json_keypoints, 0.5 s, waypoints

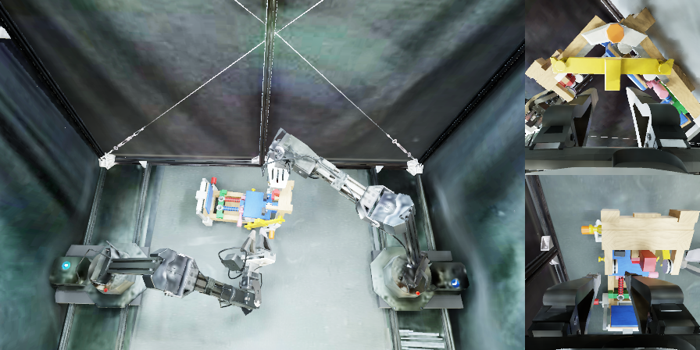R 269 -31 215, 0 6 -100, -100 8 0, 27. L 128 13 99, 100 -5 0, 4 69 -72, 35. Camera -215 28 1236, 44 -2 -90, 1 -100 3
{"right": {"points": [269.0, -38.4, 334.5, 292.7, -32.8, 214.7, 246.2, -28.9, 214.8]}, "left": {"points": [8.3, 19.2, 99.8, 129.1, 31.9, 79.5, 127.2, -6.6, 119.3]}}

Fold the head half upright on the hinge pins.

{"right": {"points": [270.1, -39.2, 337.1, 294.0, -34.3, 217.3, 247.6, -30.1, 217.3]}, "left": {"points": [7.7, 19.6, 99.6, 128.5, 32.8, 78.9, 126.5, -6.4, 119.4]}}
